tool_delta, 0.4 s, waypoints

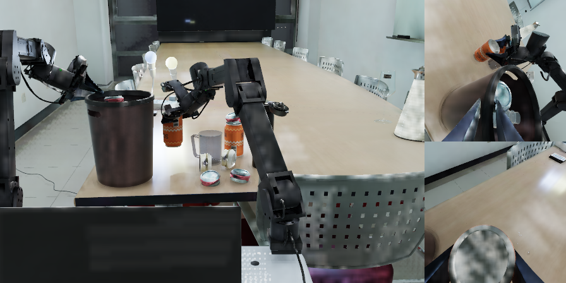R -136 355 1425, -64 60 48, 61 2 79, 59. L -340 245 1292, 80 46 37, 59 -70 -41, 19. Camera 488, 0 29 96, 100 1 0

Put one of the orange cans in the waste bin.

R615454396502526507493 L500500500500500500496
